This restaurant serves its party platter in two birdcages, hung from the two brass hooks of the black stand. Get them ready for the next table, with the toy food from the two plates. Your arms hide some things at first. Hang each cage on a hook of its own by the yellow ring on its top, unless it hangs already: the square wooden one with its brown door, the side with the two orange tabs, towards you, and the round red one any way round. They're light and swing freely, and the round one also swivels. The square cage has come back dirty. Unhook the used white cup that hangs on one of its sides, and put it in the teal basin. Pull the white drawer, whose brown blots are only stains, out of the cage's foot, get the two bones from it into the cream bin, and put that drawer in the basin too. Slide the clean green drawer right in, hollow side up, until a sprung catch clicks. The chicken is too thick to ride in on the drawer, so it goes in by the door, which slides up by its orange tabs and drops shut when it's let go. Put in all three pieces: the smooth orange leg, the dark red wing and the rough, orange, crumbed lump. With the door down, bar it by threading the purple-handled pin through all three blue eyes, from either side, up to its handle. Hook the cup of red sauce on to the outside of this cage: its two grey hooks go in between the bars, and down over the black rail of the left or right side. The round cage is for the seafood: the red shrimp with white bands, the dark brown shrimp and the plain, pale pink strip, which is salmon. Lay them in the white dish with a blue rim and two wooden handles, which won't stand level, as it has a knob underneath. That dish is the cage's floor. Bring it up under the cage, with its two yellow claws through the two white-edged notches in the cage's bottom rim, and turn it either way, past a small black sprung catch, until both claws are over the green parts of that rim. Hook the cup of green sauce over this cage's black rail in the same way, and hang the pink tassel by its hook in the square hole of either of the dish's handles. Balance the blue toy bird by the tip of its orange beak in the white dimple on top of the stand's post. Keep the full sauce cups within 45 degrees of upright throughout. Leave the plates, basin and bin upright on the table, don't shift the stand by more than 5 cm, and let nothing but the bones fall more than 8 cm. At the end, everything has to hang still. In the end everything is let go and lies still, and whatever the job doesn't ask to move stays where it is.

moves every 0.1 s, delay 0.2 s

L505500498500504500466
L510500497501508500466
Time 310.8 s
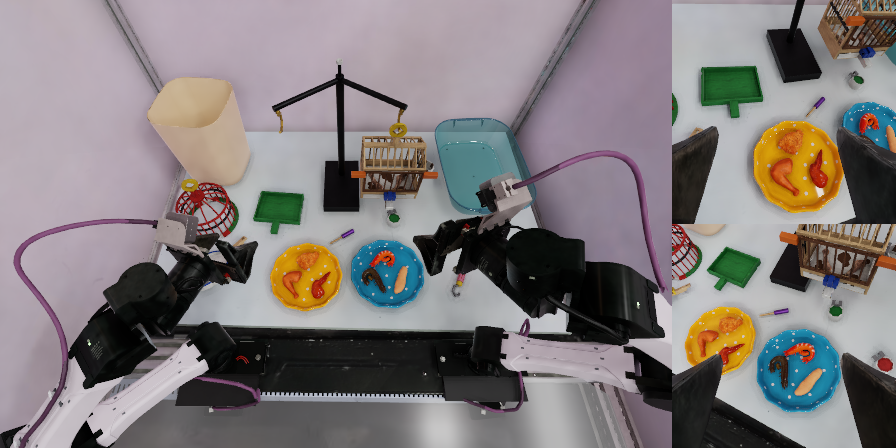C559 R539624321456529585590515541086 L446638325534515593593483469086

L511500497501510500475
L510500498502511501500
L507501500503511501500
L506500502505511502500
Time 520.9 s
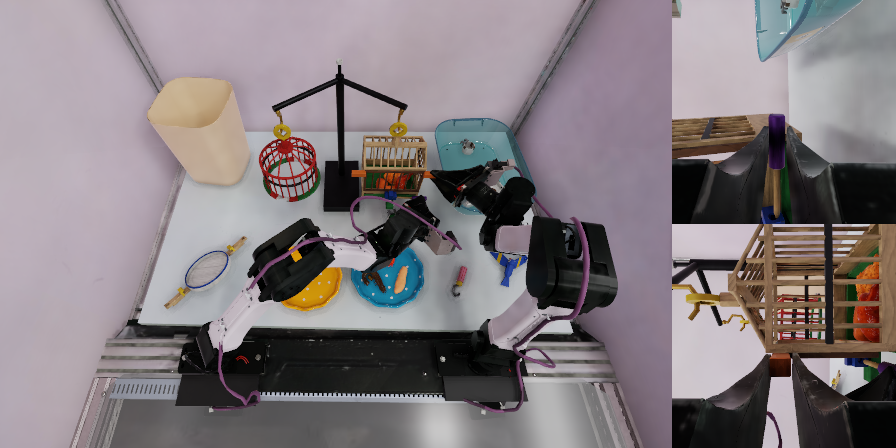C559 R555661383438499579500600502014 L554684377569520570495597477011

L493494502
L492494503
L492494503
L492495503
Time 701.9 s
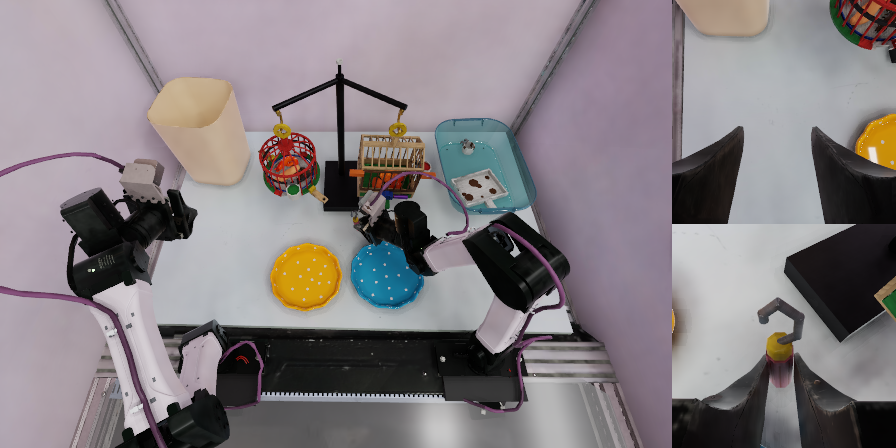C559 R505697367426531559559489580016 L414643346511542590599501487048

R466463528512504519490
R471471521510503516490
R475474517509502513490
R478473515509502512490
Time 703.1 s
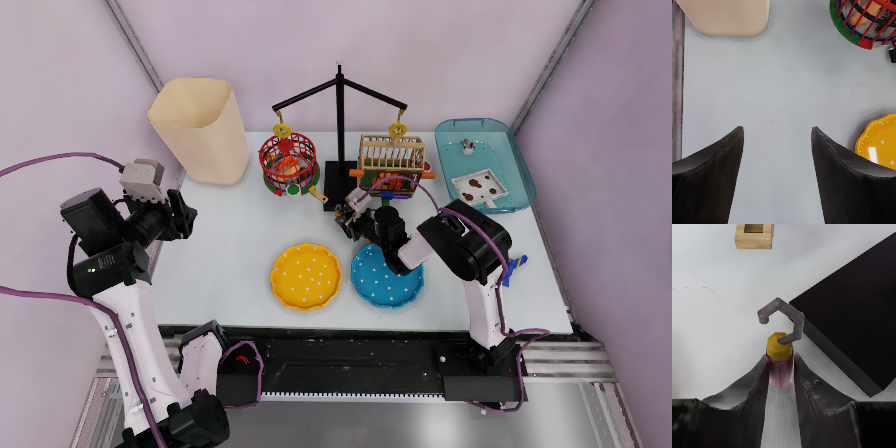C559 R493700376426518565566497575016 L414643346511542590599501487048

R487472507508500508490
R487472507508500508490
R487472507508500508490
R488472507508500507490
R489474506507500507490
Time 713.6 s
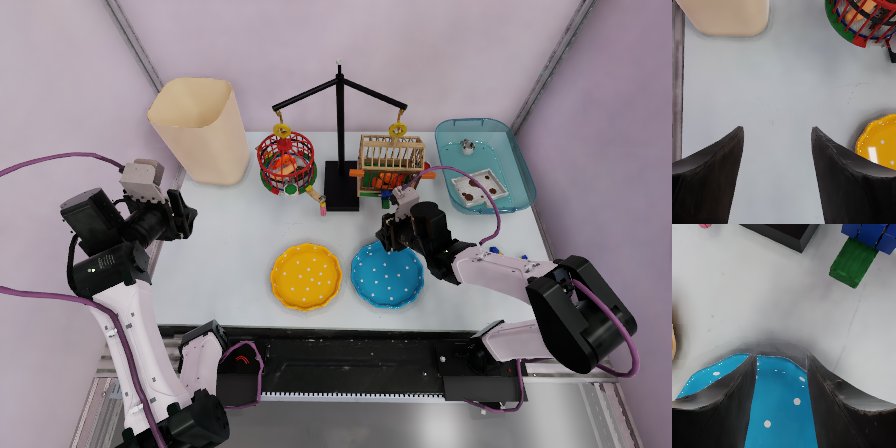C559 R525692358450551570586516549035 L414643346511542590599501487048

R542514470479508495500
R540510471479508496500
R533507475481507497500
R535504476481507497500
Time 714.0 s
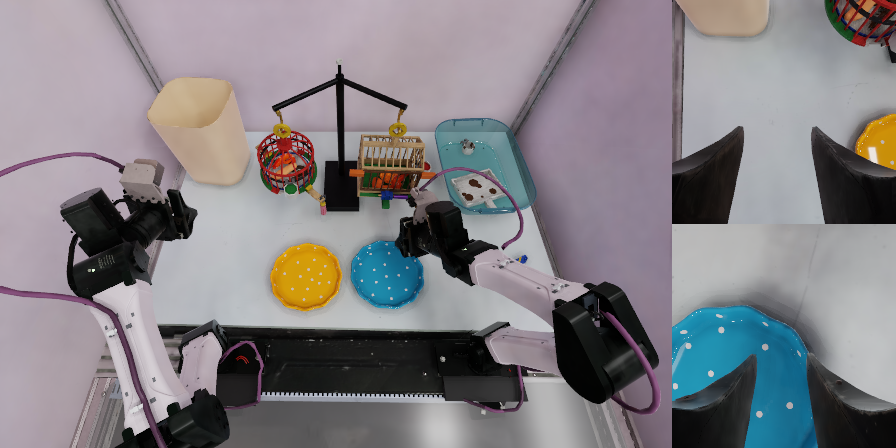C559 R538694352461565565592518536035 L414643346511542590599501487048

R536505475480507497500
R533506476481506498500
R535504476481506498500
R536503475481505498500
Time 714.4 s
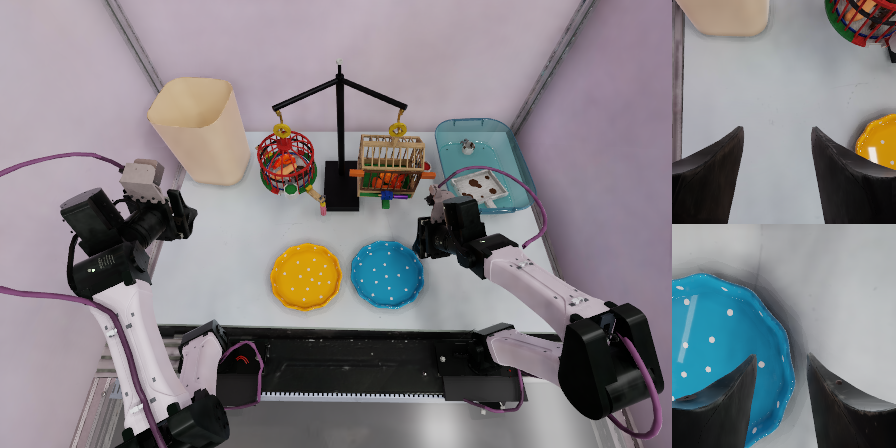C559 R550694348471575559596519523035 L414643346511542590599501487048

R533502478483504498500
R536501478483505497500
R536503477482505497500
R534504478482505498500
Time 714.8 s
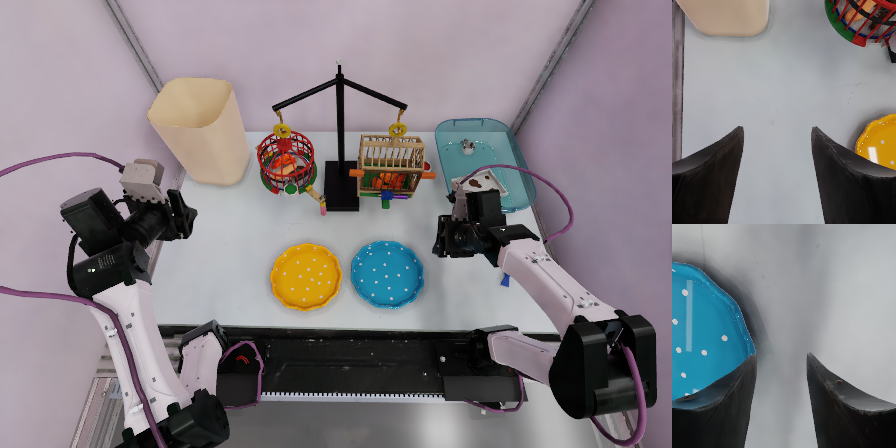C559 R561693345479583552598519511035 L414643346511542590599501487048

R537505479481506498500
R537506478481506498500
R535506480482505498500
R538506480482506498500
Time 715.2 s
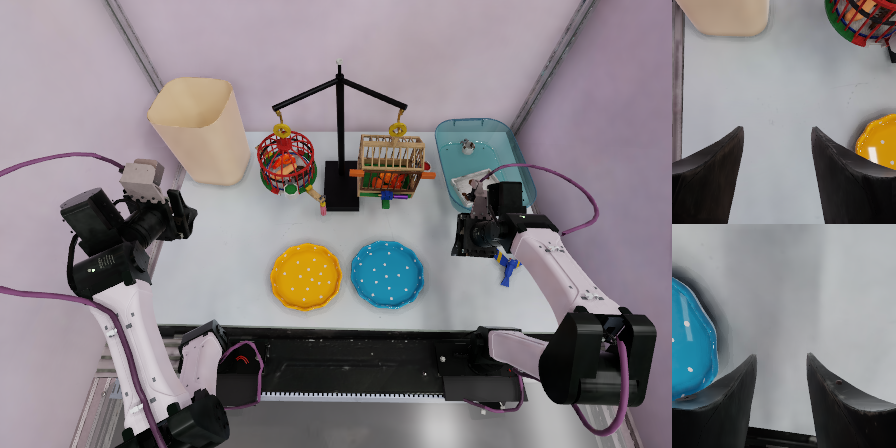C559 R574691342488590542599515497035 L414643346511542590599501487048

R540507480481507497500
R539507481482507497500
R539509481482507497500
R536510482482506498500
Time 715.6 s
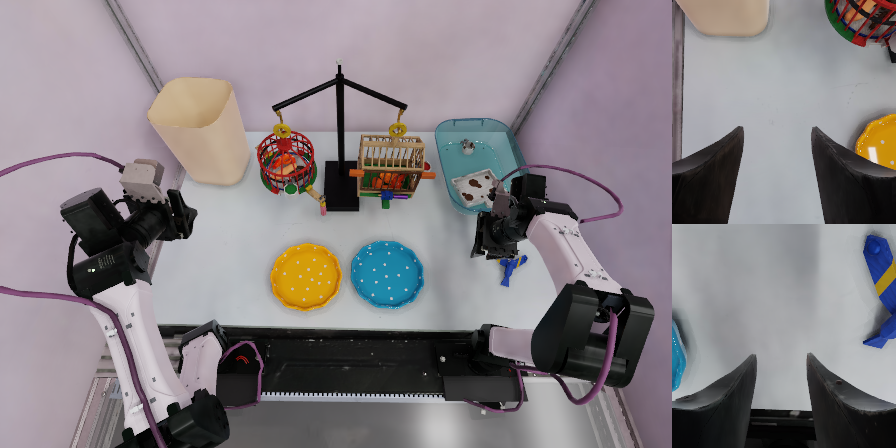C559 R584691340492594532598512487035 L414643346511542590599501487048

R533510483483506498500
R525509485486504499500
R519508485488503500500
R516507486489503501500
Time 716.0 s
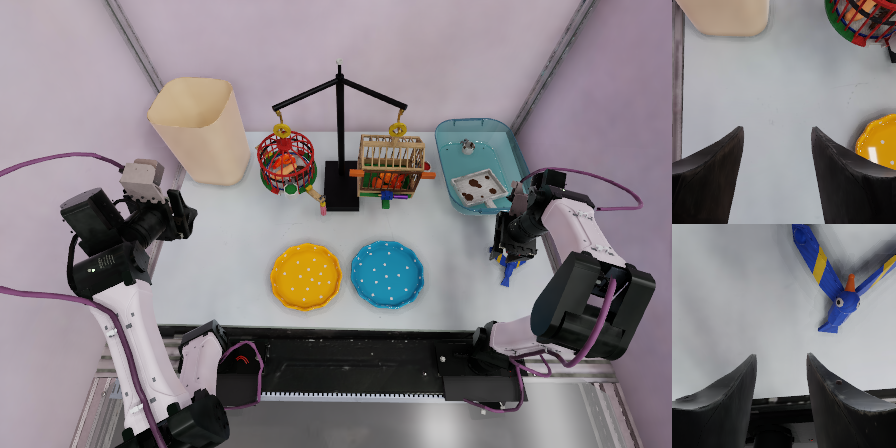C559 R598693338499598519597505475035 L414643346511542590599501487048

R515507487490503501500
R513508488490503501500
R510507488491502502500
R507506488492501502500
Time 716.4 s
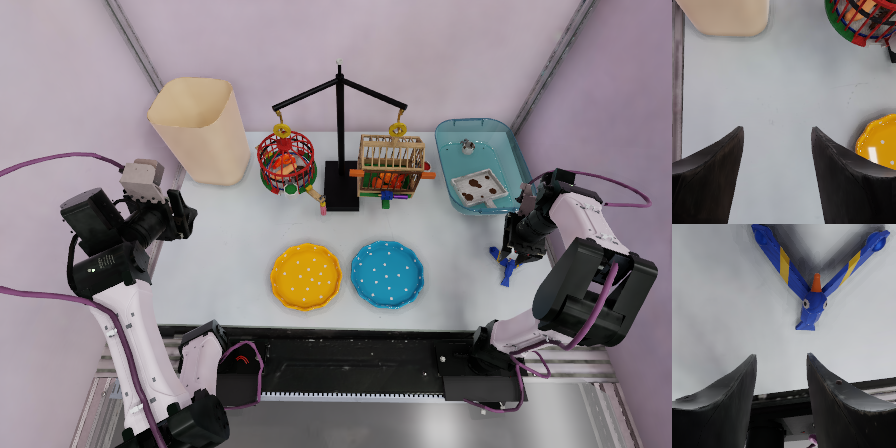C559 R603694337502599513596502471035 L414643346511542590599501487048

R507507489492501502500
R507507488492501502500
R507507489492501502500
R505506489493501503500
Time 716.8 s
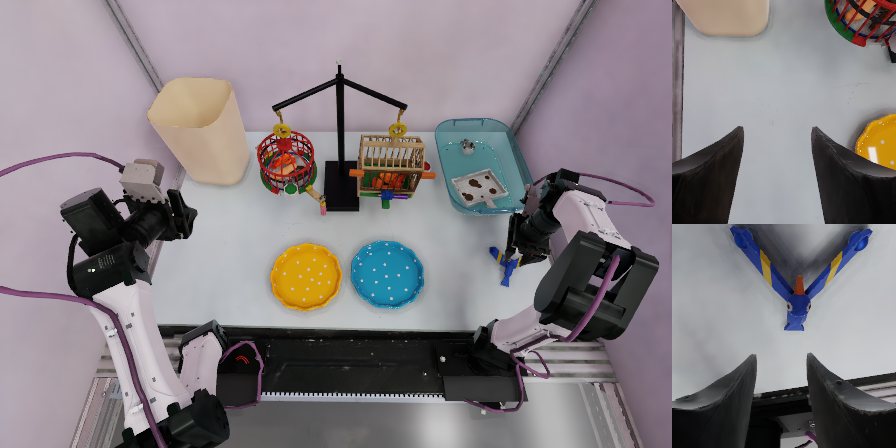C559 R606695337503599510595501468035 L414643346511542590599501487048

R502505489494500503500
R500504490494500503500
R499505490494500503500
R499505490494500503500
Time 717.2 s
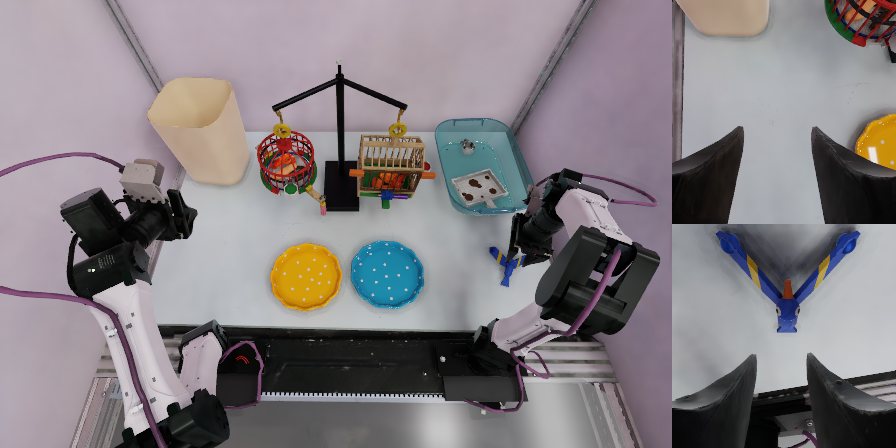C559 R608695337503600508594500467035 L414643346511542590599501487048

R499505489495500503500
R499504490495500502500
R499502493497499502500
R498502496
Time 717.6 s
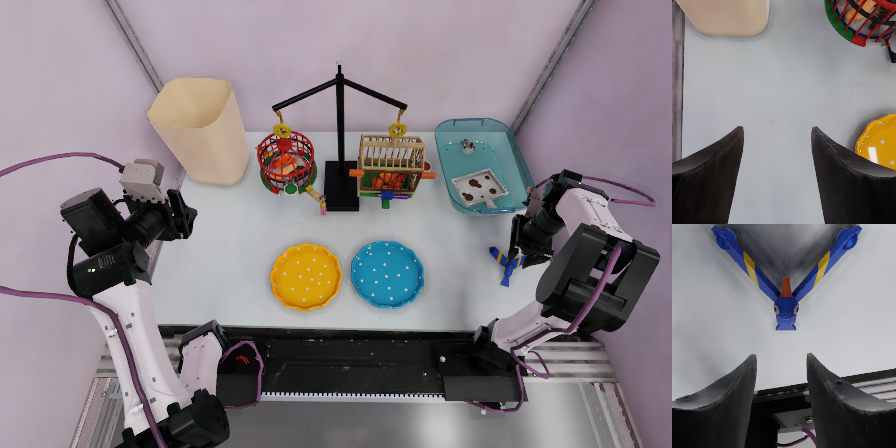C559 R608696336502600506594500467035 L414643346511542590599501487048

R498501498
hold
hold
hold
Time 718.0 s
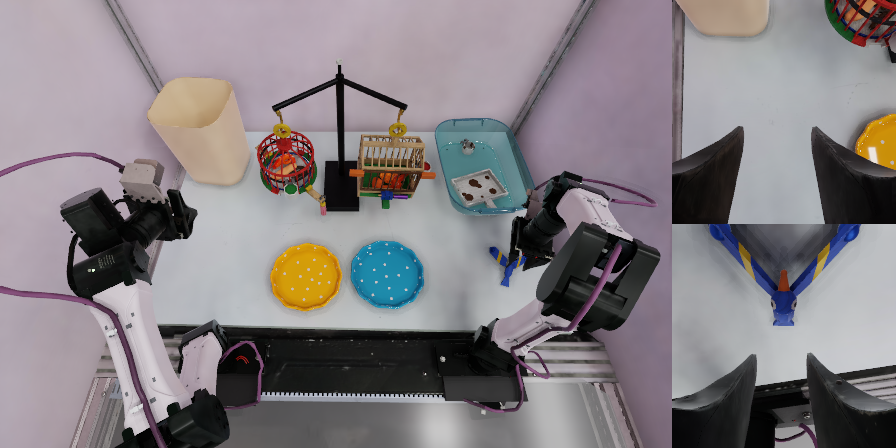C559 R608696335501600503595500468035 L414643346511542590599501487048

R500503501
R500506501
R500513500500501500500
R501521499499501500500
R501526499
R500527499498502500500
R501523501
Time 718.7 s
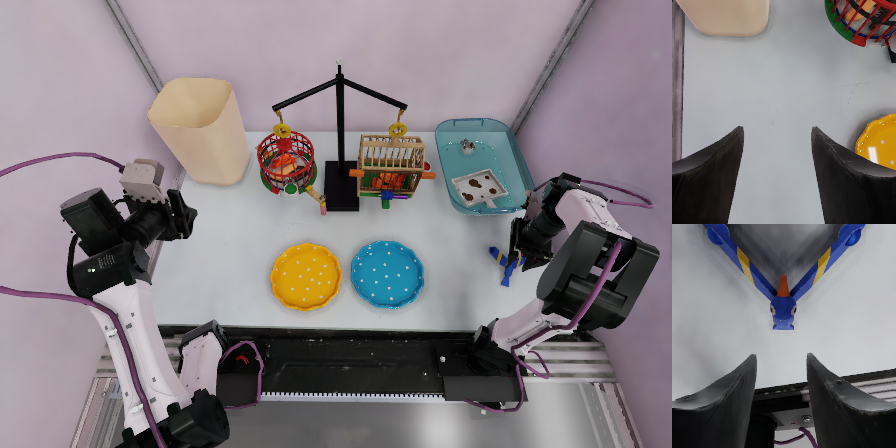C559 R608699334500600503595500468035 L414643346511542590599501487048

R502518502
R502515501
R501514500
R501515499
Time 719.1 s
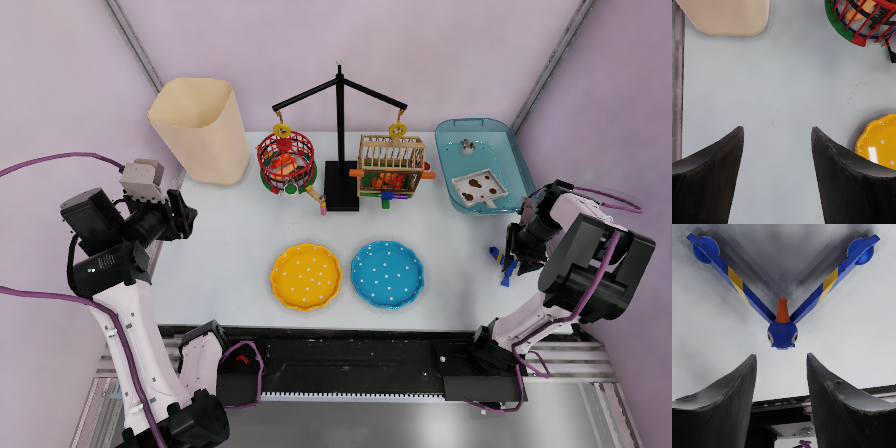C559 R608704335500600501595501468035 L414643346511542590599501487048

R500514498
R500513498
R500512498
R500509498
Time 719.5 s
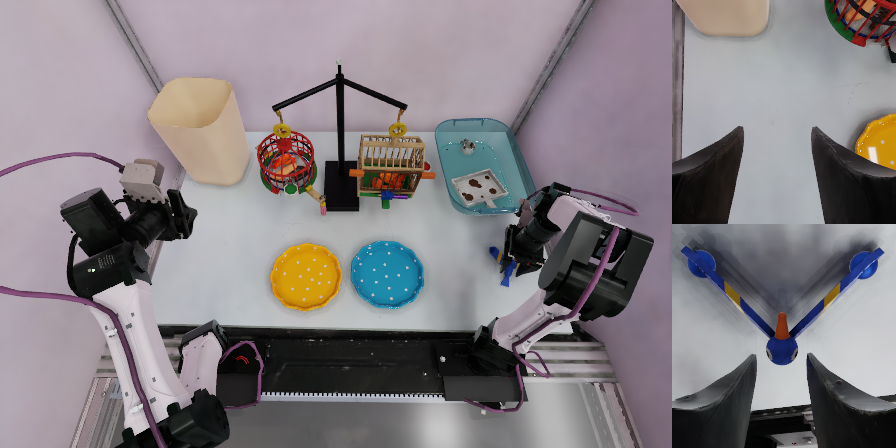C559 R608707335500600502595501468035 L414643346511542590599501487048

R500508498
R500506498
R500506497
R500506497
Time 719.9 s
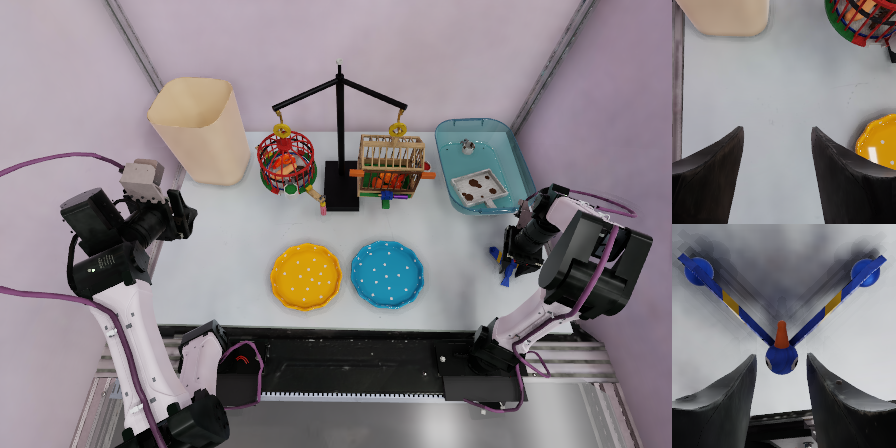C559 R608708335500600502595500468035 L414643346511542590599501487048

R500505497
R500505497
R500503498
hold
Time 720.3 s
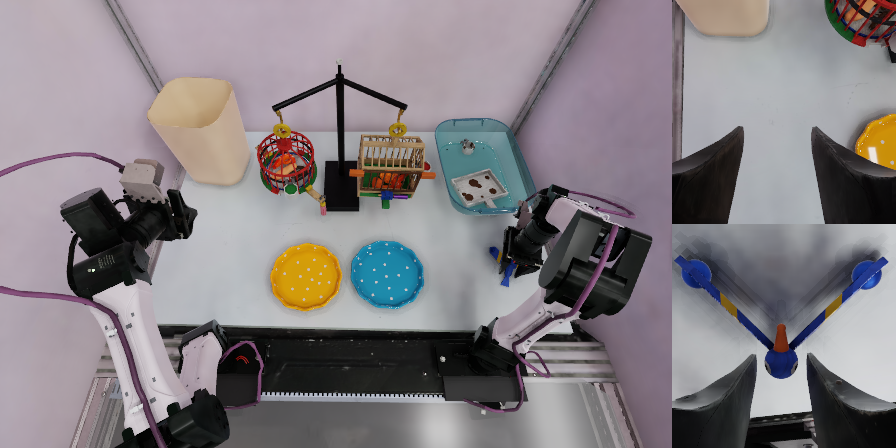C559 R608709335500600502595500468035 L414643346511542590599501487048

hold
hold
hold
hold
